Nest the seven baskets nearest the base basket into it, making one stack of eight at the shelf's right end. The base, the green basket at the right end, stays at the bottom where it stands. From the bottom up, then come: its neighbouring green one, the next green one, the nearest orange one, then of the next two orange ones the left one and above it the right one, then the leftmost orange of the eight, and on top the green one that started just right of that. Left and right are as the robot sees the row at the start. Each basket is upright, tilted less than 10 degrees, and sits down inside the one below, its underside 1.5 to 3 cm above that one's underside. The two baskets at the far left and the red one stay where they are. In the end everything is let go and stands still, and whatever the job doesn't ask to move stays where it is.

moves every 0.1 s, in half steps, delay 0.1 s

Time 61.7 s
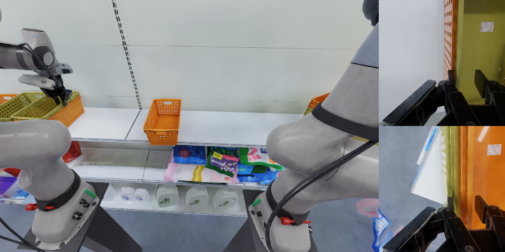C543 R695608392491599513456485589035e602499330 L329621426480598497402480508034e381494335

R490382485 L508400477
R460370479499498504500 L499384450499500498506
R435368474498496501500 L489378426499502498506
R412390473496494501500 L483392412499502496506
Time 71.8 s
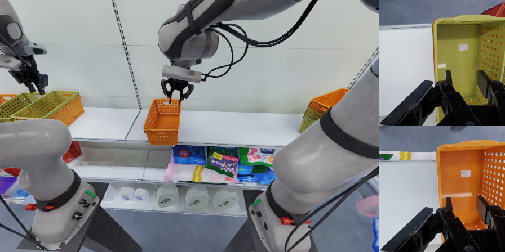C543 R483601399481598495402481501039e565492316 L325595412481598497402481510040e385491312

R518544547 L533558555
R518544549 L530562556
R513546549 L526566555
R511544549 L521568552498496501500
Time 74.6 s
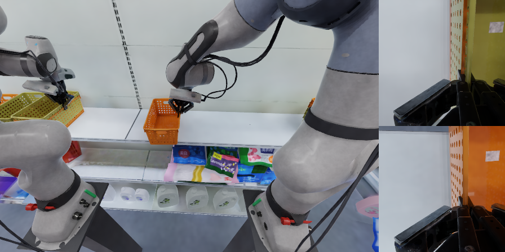C543 R485630412481598495402481500004e559500338 L330628425481598497402481509006e380495339

R504476493 L498486493
R504454487 L499464487
R528426481 L518434480
R555400476500506500497 L538406475498502499494
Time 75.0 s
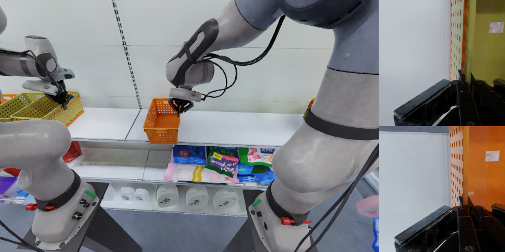C543 R485628412481598494402481500004e560500337 L330627425481598497402481509006e380495338

R576394473500510500497 L552400477
R592400469502512501497 L561400484502506501494
R597414465502512501497 L564412485502506501494
R580440466502510501497 L554432484
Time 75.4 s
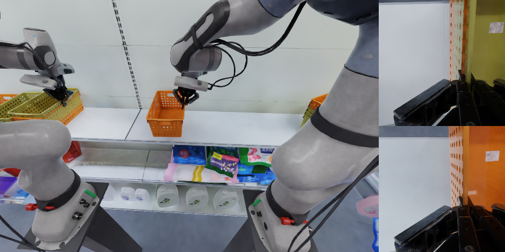C543 R491617412481598494402481503004e563496330 L333621423481598495402482509006e382493333

R579448468500510500497 L554444484
R579450468500512500497 L554450486
R587444470499514502497 L558452485502504501494
R572450474501512502497 L551452487504506501494
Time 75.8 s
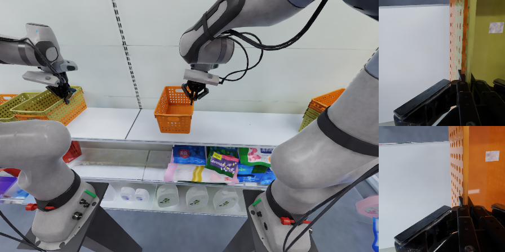C543 R503608410482598495402483507004e567493319 L340617423482598495402482511006e384492328

R574446473501514502497 L552452485504506501494
R577444470501514502497 L554452484504506501494
R584440467501516502497 L559452483
R570448472501514504497 L552454483
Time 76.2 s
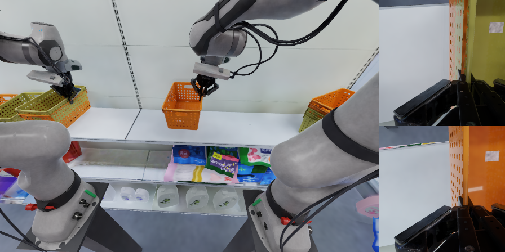C543 R514602409483598496402484513004e570491311 L346616422482598496402482512006e385492326

R571446470503514505497 L554454484
R573444468503514505497 L554456484502504501494
R579440468501516504497 L559456483
R566450471501514504497 L550458485
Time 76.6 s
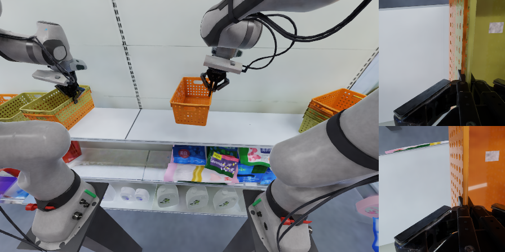C543 R524595408483599497403484518004e573491303 L352615422482598496402482513006e386491324

R568448471503514505497 L552458483504506501494
R571448470503516503497 L554458484504506501494
R579444468503518503497 L559458481504506501494
R566452471503514503497 L550458483
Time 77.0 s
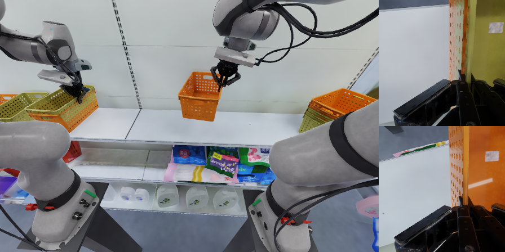C543 R534588406483598498405484525004e574491295 L358615421482598496403482514006e387491322

R571450470504514501497 L551458481
R575448471502516501497 L553458482502504501495
R585446470502518499497 L557458481
R572454474502514499497 L549458482501506502495
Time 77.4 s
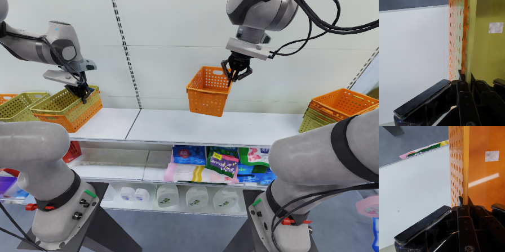C543 R543581404482598499407483532004e575492289 L364615421482598496403483515006e388491321

R572450474502516499497 L550458483503506503495
R573446475502516499497 L550460483504506501495
R582440475502520499497 L555460482504506501495
R566448479502518501497 L547460482
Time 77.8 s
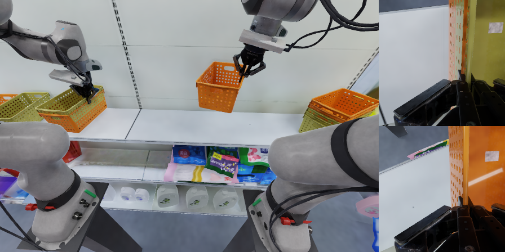C543 R554575402483598500409484537004e576493283 L371615420482598496403482517006e389491320

R568444479502518501497 L549460480
R570444478502520499497 L551460481
R579438478502522499497 L555460480504506501495
R562450480502518499497 L547460480504506501495
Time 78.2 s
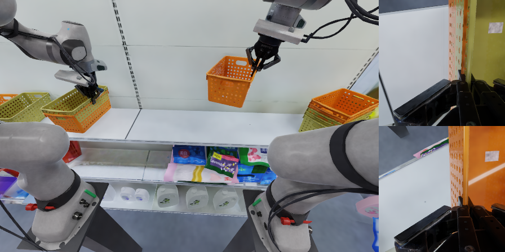C543 R564568401483599502412484544004e576495280 L377615420482598497403483518006e390491319

R562448480502520501497 L553458480503506503495
R566446479500520500497 L560458477503506503495
R557454481500520500497 L553458480501506502495
R561456482500520500497 L564460478502506501495
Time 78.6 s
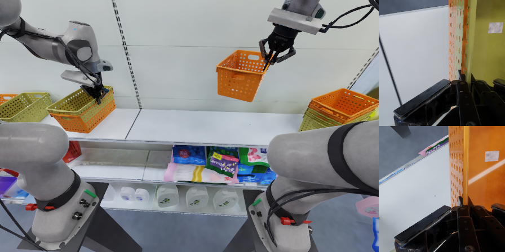C543 R573561400483599503415484550004e575495278 L384615419482598497404483520006e391491318

R563458482502520499497 L569460478504506501495
R570462480501520498497 L577460478504508501495
R574464479500522500497 L583460477504508501495
R576470480500522500497 L584460476503508503495
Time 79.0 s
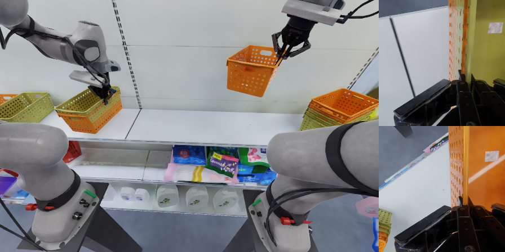C543 R583556399484599505418485556004e575495277 L394615418482598497404483523006e392491317

R578476480502522501497 L584460476503508503495
R584486480502522501497 L587458477503510503495
R591494480500522500497 L593458478504510501495
R597498479500522500497 L597456479504510501495
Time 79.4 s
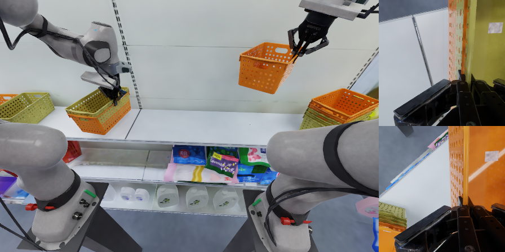C543 R595553397485599506424485563004e575495277 L407615416482598498405483526006e393491317

R575498484500518500497 L575456484503508503495
R576504488500516500497 L577456486501508502495
R579512493500516500497 L580458487501508502495
R591518494501518498497 L591462488501510502495
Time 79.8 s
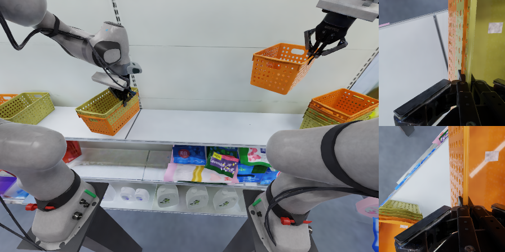C543 R607554394486599508430485570004e575495277 L419614414482598499406483529006e395491316

R579516501501514498497 L577466492501508502495
R582518504501514498497 L583470492501508502495
R586520505501514498497 L587472493499508502495
R598522505502514499497 L595472493499508502495
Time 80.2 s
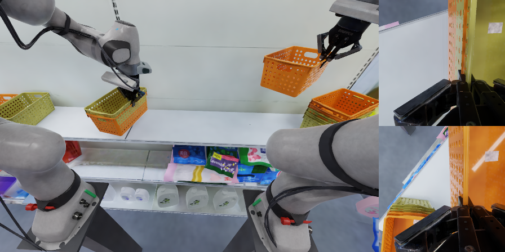C543 R618556392487599508436485575004e575495279 L430613412482598501407483533006e396491317

R584518505502512499497 L580472495499508502495
R586520503502512499497 L585472494499508502495
R588520504501512498497 L587470493499508502495
R596522504501514498497 L596470491499508502495
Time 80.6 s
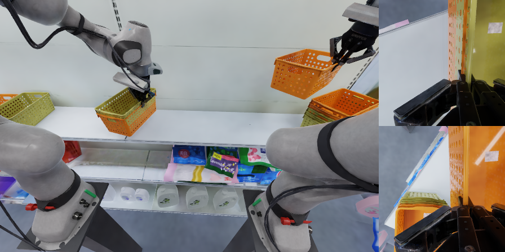C543 R630559391488599509441485579004e576494282 L442613411483599501408484536006e398491320

R582518504501510498497 L581470493499508502495
R586518505501510498497 L583470494499508502495
R590520504501510498497 L585470494499508504495
R601522503501512496497 L595470495501508504495
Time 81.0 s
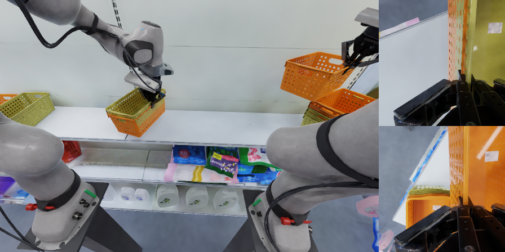C543 R641562391488599510446485583004e579493287 L454613410484599501409485539006e401492325

R586518503501510498497 L580470495501508504495
R588520504501510498497 L582470498503508505495
R590520506501510498497 L581470500503508505495
R600522507501510498497 L587470501504510507495
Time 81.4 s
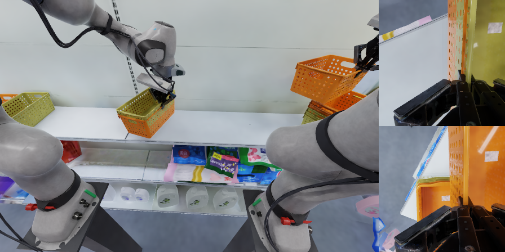C543 R653564390489599510450486585004e582492293 L467613408486599500410487541006e404493330

R583518509501508498497 L572470503504510507495
R578518509502508499497 L569470505506508508495
R575516513502508501497 L567470506506508508495
R572514512504508501497 L571468507506508508495
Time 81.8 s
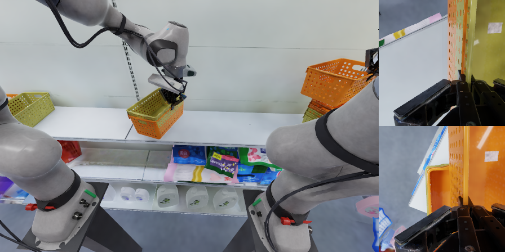C543 R665567389491599509453488587004e585491299 L479614406486599500411488543006e407495335

R567514512506506502497 L578468505506510508495
R548510513506504502497 L586468503506510508495
R529506514506502502497 L593468503506510508495
R514500516506502502497 L598470505508510508495
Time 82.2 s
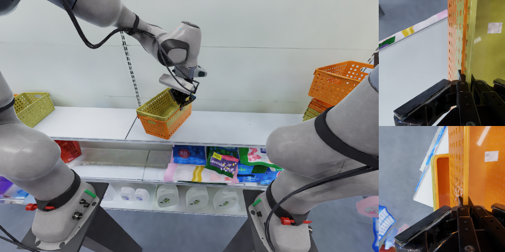C543 R673569388492599509455488588004e588491304 L490613405486599500412488546006e412498340

R506498516506502502497 L577470507508508508495
R504496514506502502497 L578470509508508508495
R503498513506502502497 L580468510507506506495
R503500511 L583466509509506507495
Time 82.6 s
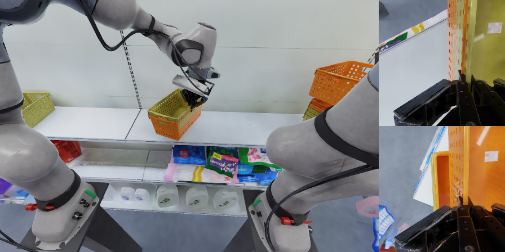C543 R674569389492599509455488589004e588491306 L503614404486599500413488548006e417502346

R504502507 L575466508509506507495
R503502505 L566466508509506507495
R501502504 L556466509509506507495
R499500504 L545464510509506507495
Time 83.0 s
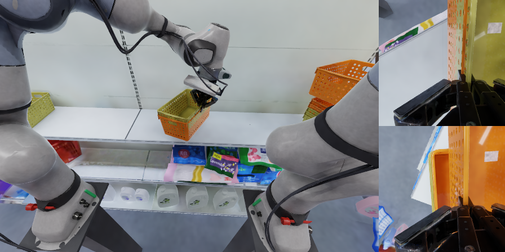C543 R675569390491599511456486589004e589492306 L513614403486599500414488550006e422507350

R497500503 L536464512509506507495
L524464511510504507495
L520462512510504507495
L518462511510504507495
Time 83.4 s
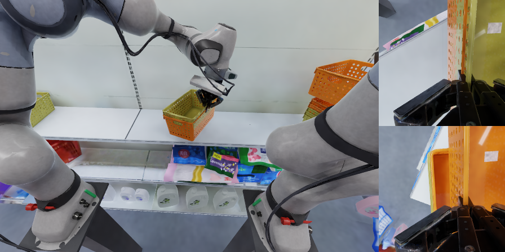C543 R675569391491599511455486588004e589492306 L519614403487599500415489551006e426510352

L518462509510504507495
L520462510510504507495
L520464510510504507495
L518464509510504507495
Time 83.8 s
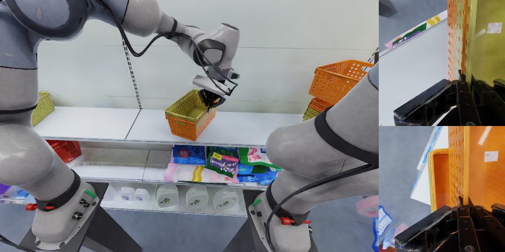C543 R675569390491599511456486588004e589492306 L521614403487599500415489551005e427511353

L511464511510504507495
L505462512510504507495
L501462513510502507495
L499462512510502507495
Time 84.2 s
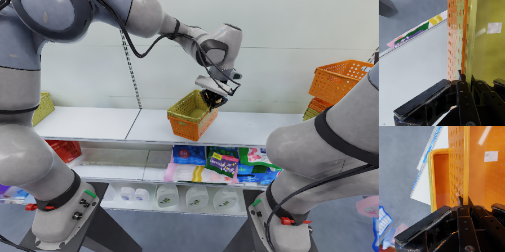C543 R675569390491599511456486588004e589492306 L524615403487599499415489551005e429513354

L499462510510504507495
L500466508510504507495
L499474504507502504495
L498486501
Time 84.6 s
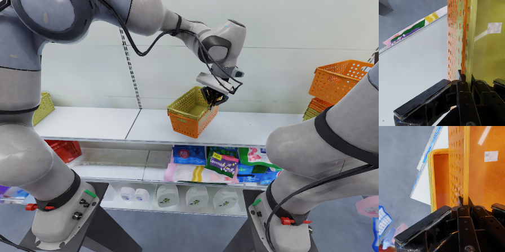C543 R675569390491599511456486588004e589492306 L524611404484599503416485552005e430513353

L493494502
L491498504
L491500502
L492498498
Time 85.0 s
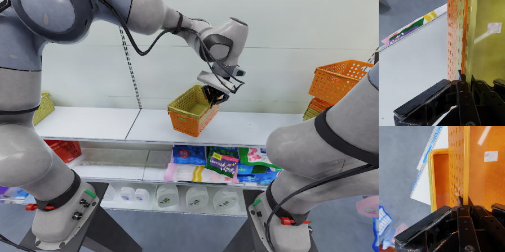C543 R675569390491599511456486588004e589492306 L524610405483599504416484551005e430513353

L495498496
L495498495
L495500495
L495502495
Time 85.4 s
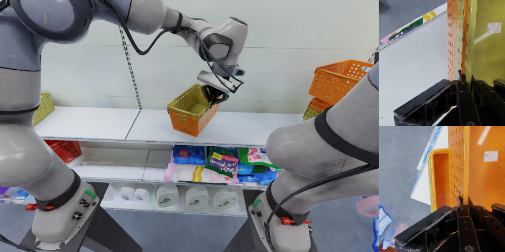C543 R675569390491599511456486588004e589492306 L524609405483599504416483551005e430513353

L497502497
hold
hold
hold
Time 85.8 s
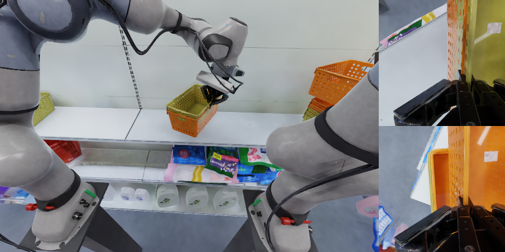C543 R675569390491599511456486588004e589492306 L523610404483598505416483551005e430512352

hold
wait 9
R518500503 L508506500
R536502506 L518510501
R558506508 L529516502499500502495
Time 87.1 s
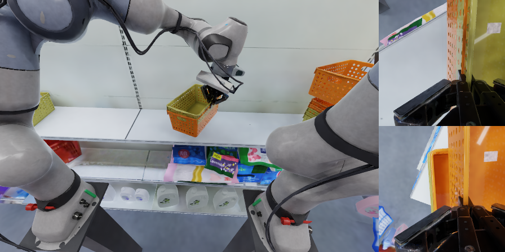C543 R675569390491599511456486589004e589492307 L524610404483598505416483551005e430512352

R577512513502500501497 L541524503
R588524518 L549532503501500504495
R594536522 L552538506
R582554519 L549542510504500507495
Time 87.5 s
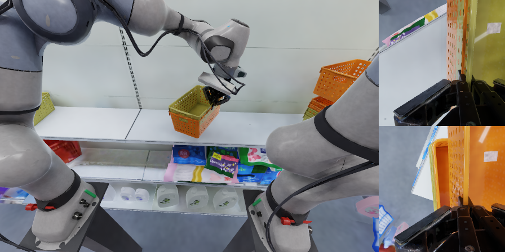C543 R682570391492599513458484589004e591492310 L526611404484599505416484552005e432514353

R570566517 L544544512504498507495
R551576512 L536546512504496507495
R535578508 L528548510504494507495
R524580503 L521546508504494507495
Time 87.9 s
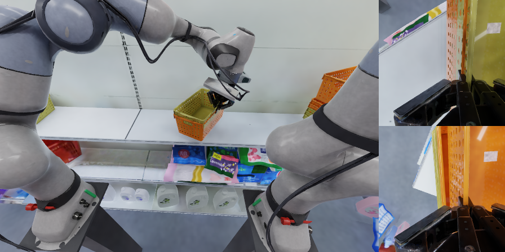C543 R689578392492599512458486590004e595494318 L531617404483598505417483554005e436519354

R517582499501494502497 L516546509504494507495
R512582495503494503497 L514540508505494505495
R512582495503494503497 L514536508505496504495
R512574495 L514530508505496504495
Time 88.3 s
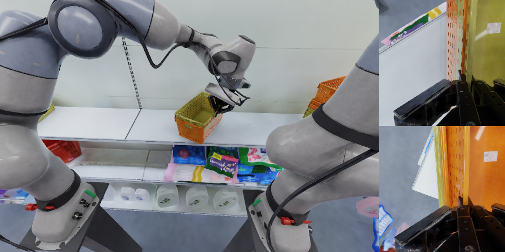C543 R690589392491599512458486589004e597495322 L532622404481598505417481553005e438522356

R514566496 L514524508506496502495
R513550497 L514520508506496502495
R513536497 L515518506506496502495
R513522499502496501531 L513516506506496502529
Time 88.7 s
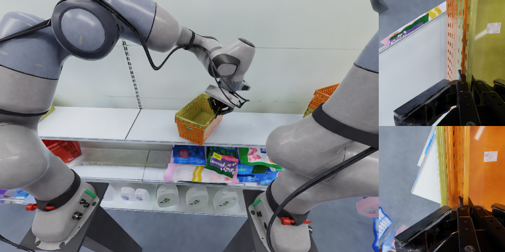C543 R690597392491599512458486589004e598496324 L532624404481598505418481553005e439522356

R513516499502496501531 L513516506505496504529
R513512499502496501531 L513516506505496504529
R513512499502496501518 L513516506505494504517
R511512499502496501506 L511516505505494504500
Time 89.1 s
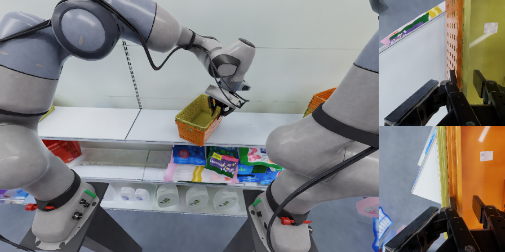C543 R690598392491599512458486589032e598496324 L532624404481598506418481553032e439523356

R511512499 L510516503
R509512498 L508514502
R508510502 L504508501
R505506504
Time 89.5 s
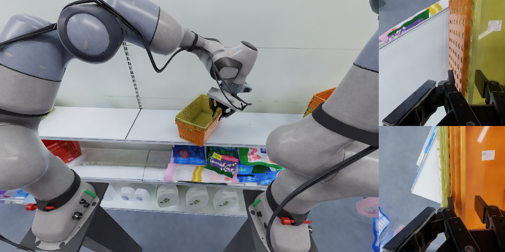C543 R691599391491599513456485589034e599496325 L534626404480598507417479551034e441524356

R503500503 L498498501
R503496503 L496494501
R501494502 L496496499
R500472500 L499474498
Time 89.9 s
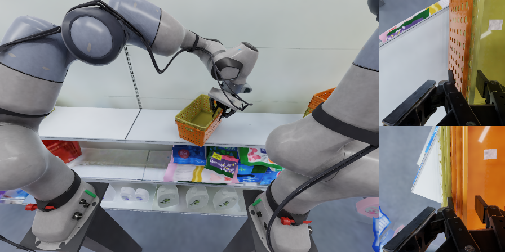C543 R692600392491599512456485589034e599497326 L534627405479598507417479551034e442526356

R501450496 L503452497
R494416492 L506416493
R485388486 L507388490
R456378479498498501500 L481374486
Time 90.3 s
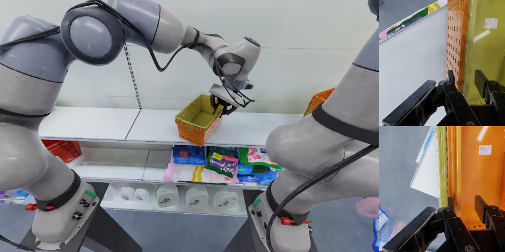C543 R693594393491599513455484588034e599496325 L535621406479597508416477550034e441525356

R430378474498498501500 L455370483495500496500
R418404475496498501500 L431392481493500496507
R414430480 L412414480491500495507
R418454481496500501500 L400434478491500495507
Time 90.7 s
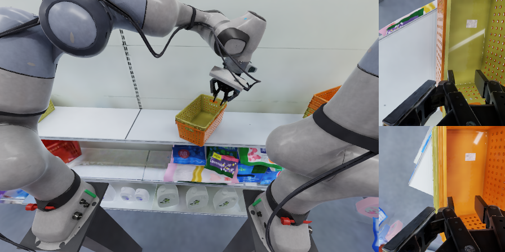C543 R689579393490599514453483587034e596494319 L533605406479597510415477548034e439519353

R435480480 L416460474491502495500
R437490478494500500500 L416464473493500496507
R436494478494500500500 L416464473493500494507
R429494478494500500500 L412458473494500492507
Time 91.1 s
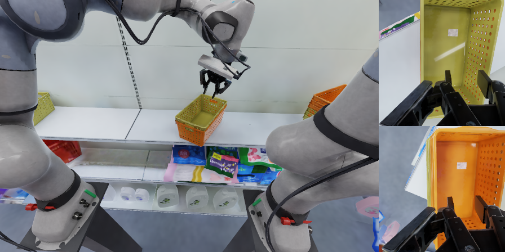C543 R681573393490598515451482585034e592493313 L520595407478597508414477546044e429509348

R437492478494500500500 L427466478494502492500
R430494476 L423462479496500493505
R424494475494500498500 L421462478496500493505
R426496475 L430468476496500491505
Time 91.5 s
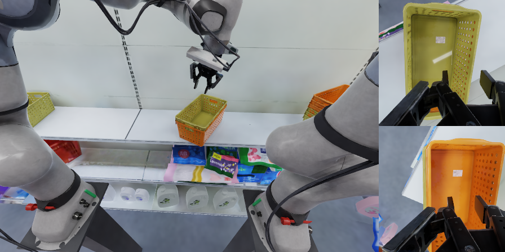C543 R675573394489598514450482585034e590492309 L510588406479598506413478544050e422503343

R409500477496498499500 L421466478494500490507
R396504477496496499500 L412464480496498491507
R386508477497496497500 L403462481496498491507
R405508478 L420472482496498491500
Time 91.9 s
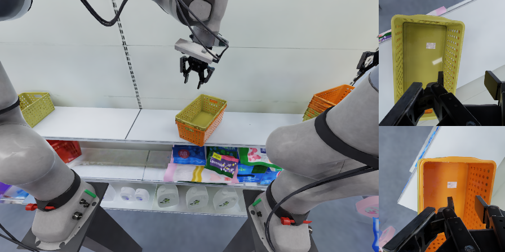C543 R665573394487598513448483583034e587491304 L501582406480598505412480542059e415498338

R403508477497496495500 L416476481496498491505
R402512479497496495500 L412480482496498491505
R393516481497494495500 L403482481496496491505
R414514482500498494500 L419488484498498491500
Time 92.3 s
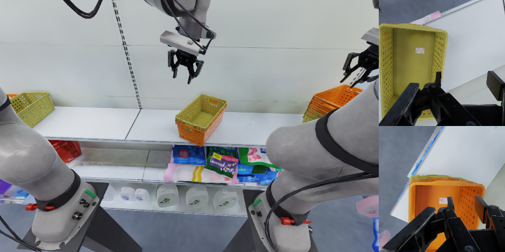C543 R653574394485598511444483581034e583491297 L490577406481598503410481540065e408495330

R412514480500496494500 L416490483498498491505
R408514479500496494500 L412494482499498489505
R398516478500494494500 L403496481499496489505
R416512481500496492500 L419500484499496489500
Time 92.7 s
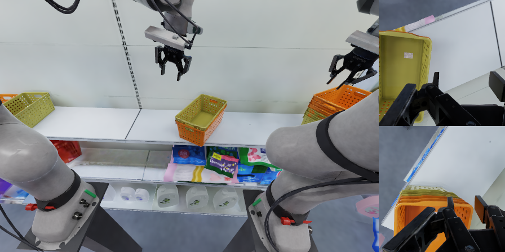C543 R641576394484598511441482579034e580492292 L478573405481598502409482538070e403492323

R412512480500496492500 L417502483499496489500
R410514479500496492500 L414506482499498487500
R400516478500494494500 L405510484499496487500
R419514479500496494500 L421510484499498487500
